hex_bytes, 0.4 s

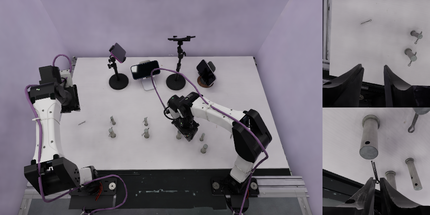R 125 887 383, 0 100 1, 78 -1 63, 6. L -360 738 447, -11 87 49, 98 0 21, 30. Camera 960, 0 85 52, 100 0 0

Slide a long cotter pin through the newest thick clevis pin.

8157EC807800800800FFF800800800800800800A64
